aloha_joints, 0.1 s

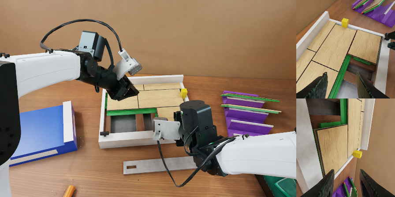R joints 28 95 38 26 17 -80, 402 -94 102, 86 12 -50, 49 7 87, 39. L joints -12 112 86 -26 35 37, 470 63 162, 38 -66 -64, -86 -51 0, 41. Camera -19 8 590, 72 0 -69, 3 -100 3
[-0.205, 1.959, 1.504, -0.454, 0.617, 0.643, 0.43, 0.493, 1.666, 0.662, 0.456, 0.292, -1.391, 0.42]

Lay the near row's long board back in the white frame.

[-0.205, 1.959, 1.504, -0.454, 0.617, 0.643, 0.43, 0.471, 1.630, 0.674, 0.402, 0.280, -1.399, 0.43]
